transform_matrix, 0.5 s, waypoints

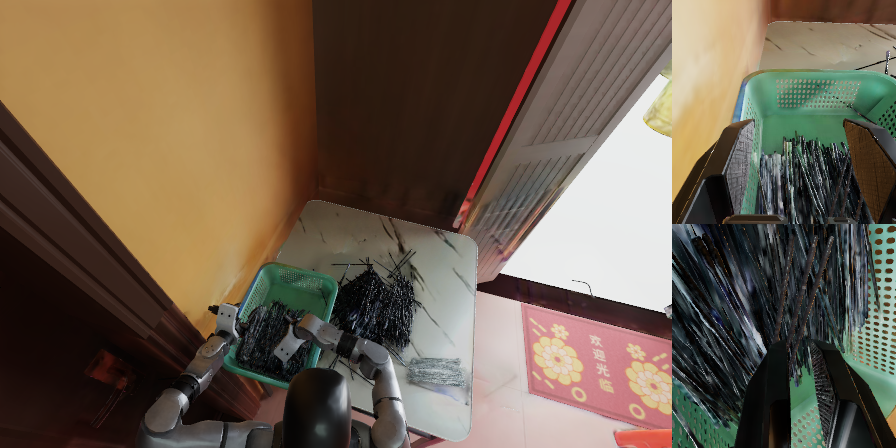R 300 130 127, 19 50 -84, 43 73 53, 12. L 331 234 248, 90 -25 -35, -26 -96 1, 49. Camera -56 -18 1102, 64 0 -77, 2 -100 1
right matrix: -0.882 0.432 0.191 0.300 0.465 0.728 0.504 0.130 0.079 0.533 -0.842 0.127; gripper: 0.012
left matrix: 0.344 -0.264 0.901 0.331 -0.080 -0.964 -0.252 0.234 0.936 0.015 -0.353 0.248; gripper: 0.049

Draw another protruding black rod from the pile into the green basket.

right matrix: -0.994 -0.108 0.004 0.246 -0.100 0.927 0.363 0.012 -0.043 0.360 -0.932 0.136; gripper: 0.010
left matrix: 0.345 -0.264 0.901 0.331 -0.081 -0.964 -0.252 0.235 0.935 0.014 -0.354 0.248; gripper: 0.050
